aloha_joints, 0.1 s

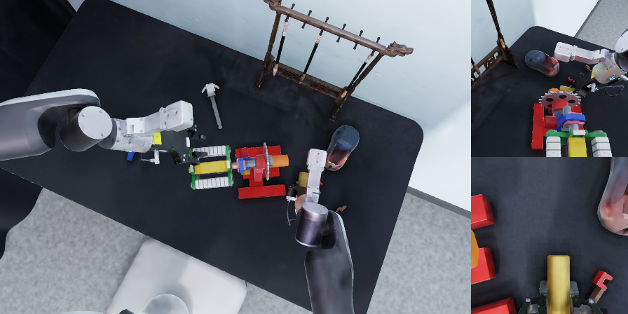R joints 49 40 -65 -77 82 47 -26, 553 -192 17, 47 13 -87, 30 -95 2, 24. L joints -94 56 94 -110 -88 44 -4, 467 75 277, 41 -58 -71, -82 -57 -1, 31. Camera 321 -96 1029, 21 11 -97, 48 -88 0
[-1.647, 0.985, 1.632, -1.913, -1.542, 0.763, -0.075, 0.44, 0.857, 0.699, -1.128, -1.351, 1.433, 0.826, -0.457, 0.35]

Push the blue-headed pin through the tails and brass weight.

[-1.626, 1.117, 1.630, -2.029, -1.600, 0.748, 0.048, 0.56, 0.866, 0.720, -1.105, -1.396, 1.468, 0.853, -0.492, 0.00]
